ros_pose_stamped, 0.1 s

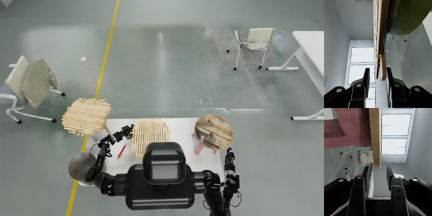R 252 -527 251, 97 -24 -5, 5 -2 100, 31. L 452 209 259, 64 -77 -6, -3 4 -100, 27. Camera -95 5 1431, 52 -3 -85, -2 -100 2
right_pose: {position: {x: 0.2516, y: -0.5270, z: 0.2505}, orientation: {x: 0.571, y: 0.445, z: 0.426, w: 0.542}}
right_gripper: {position: 0.0314}
left_pose: {position: {x: 0.4518, y: 0.2087, z: 0.2592}, orientation: {x: -0.247, y: 0.683, z: -0.646, w: 0.235}}
left_gripper: {position: 0.0274}

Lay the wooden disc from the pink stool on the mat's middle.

right_pose: {position: {x: 0.2514, y: -0.5270, z: 0.2502}, orientation: {x: 0.571, y: 0.445, z: 0.426, w: 0.542}}
right_gripper: {position: 0.0322}
left_pose: {position: {x: 0.4516, y: 0.2137, z: 0.2590}, orientation: {x: -0.247, y: 0.683, z: -0.646, w: 0.235}}
left_gripper: {position: 0.0283}
